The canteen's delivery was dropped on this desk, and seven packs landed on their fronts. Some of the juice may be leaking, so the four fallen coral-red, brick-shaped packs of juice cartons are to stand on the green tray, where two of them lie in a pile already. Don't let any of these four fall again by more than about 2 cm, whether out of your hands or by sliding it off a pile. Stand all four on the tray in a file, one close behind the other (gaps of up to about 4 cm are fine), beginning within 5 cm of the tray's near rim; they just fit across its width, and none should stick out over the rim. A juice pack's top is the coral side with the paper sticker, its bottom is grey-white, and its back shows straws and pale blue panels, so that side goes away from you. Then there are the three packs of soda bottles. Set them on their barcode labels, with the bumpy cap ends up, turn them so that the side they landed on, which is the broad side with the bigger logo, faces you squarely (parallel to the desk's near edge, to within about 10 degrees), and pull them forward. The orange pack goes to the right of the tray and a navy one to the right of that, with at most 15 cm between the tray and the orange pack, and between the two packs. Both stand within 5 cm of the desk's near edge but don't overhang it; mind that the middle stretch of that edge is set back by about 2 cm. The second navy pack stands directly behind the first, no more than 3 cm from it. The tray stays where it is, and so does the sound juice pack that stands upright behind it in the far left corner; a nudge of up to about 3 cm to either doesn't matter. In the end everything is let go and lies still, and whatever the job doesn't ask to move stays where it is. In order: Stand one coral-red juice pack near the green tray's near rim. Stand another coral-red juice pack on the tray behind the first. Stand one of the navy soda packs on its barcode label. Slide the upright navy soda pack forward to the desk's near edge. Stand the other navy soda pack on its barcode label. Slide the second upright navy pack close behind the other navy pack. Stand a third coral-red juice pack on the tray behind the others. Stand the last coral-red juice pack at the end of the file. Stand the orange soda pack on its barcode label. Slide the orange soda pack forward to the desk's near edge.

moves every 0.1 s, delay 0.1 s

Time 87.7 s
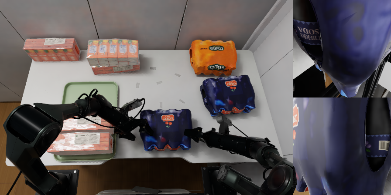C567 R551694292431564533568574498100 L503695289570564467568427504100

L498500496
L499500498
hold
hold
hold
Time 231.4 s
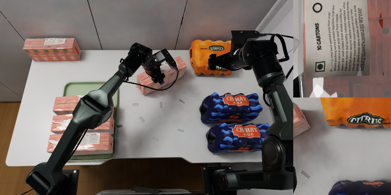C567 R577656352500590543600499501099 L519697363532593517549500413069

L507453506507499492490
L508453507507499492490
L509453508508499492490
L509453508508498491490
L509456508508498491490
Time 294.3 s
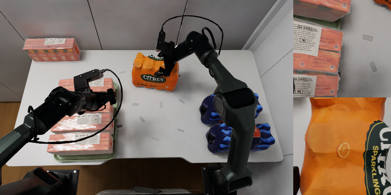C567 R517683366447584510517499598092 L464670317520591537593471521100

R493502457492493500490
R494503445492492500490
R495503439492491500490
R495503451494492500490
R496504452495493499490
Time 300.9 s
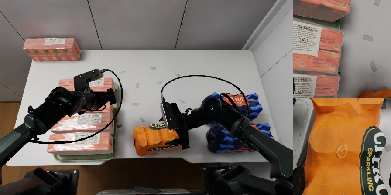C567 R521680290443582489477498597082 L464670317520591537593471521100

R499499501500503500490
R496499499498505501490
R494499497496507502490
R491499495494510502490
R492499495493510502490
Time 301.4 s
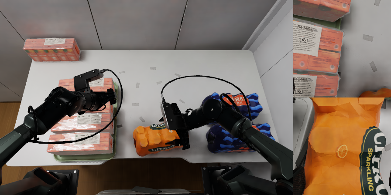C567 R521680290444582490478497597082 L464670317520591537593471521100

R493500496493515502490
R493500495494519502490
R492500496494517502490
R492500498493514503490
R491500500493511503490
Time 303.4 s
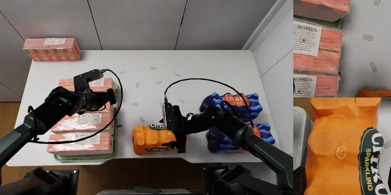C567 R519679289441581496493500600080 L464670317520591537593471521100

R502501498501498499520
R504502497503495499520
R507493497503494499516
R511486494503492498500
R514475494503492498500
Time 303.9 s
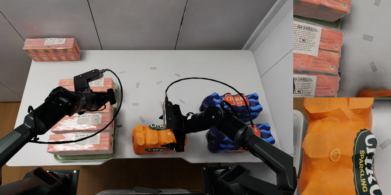C567 R519678290440580498496499600099 L464670317520591537593471521100

R516468493502492498500
R516465493502492498500
R516465492502493497500
R517465491502493496500
R518465491502494496500
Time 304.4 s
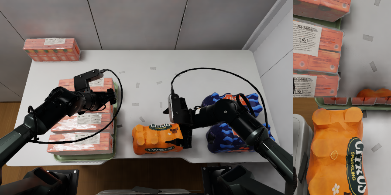C567 R522663291438579499495498600099 L464670317520591537593471521100

R516478491502494496500
R513491491502494496500
R511500492502494495500
R510502493502494495500
R510502494502494496500
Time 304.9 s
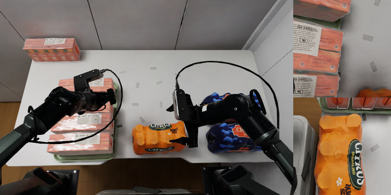C567 R523657290439579498495499600099 L464670317520591537593471521100

R509502493502494496500
R507502494502495497500
R505501497502497498500
R503501499
hold
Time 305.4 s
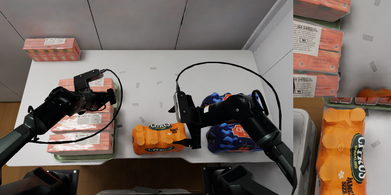C567 R526657289441581497490496599099 L464670317520591537593471521100

hold
hold
hold
hold
hold
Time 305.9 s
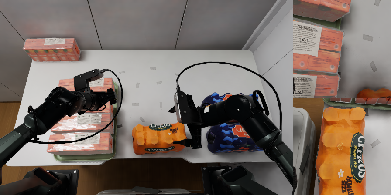C567 R526657289441581497490496599099 L464670317520591537593471521100

hold
hold
hold
hold
hold
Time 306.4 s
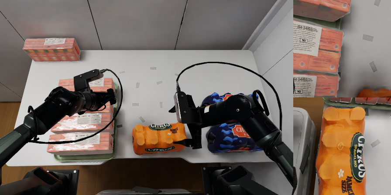C567 R526657289441581497490496599099 L464670317520591537593471521100

hold
hold
hold
hold
hold
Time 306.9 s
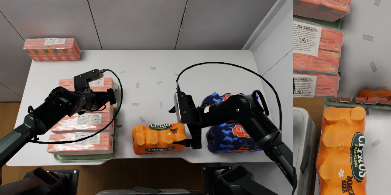C567 R526657289441581497490496599099 L464670317520591537593471521100

done
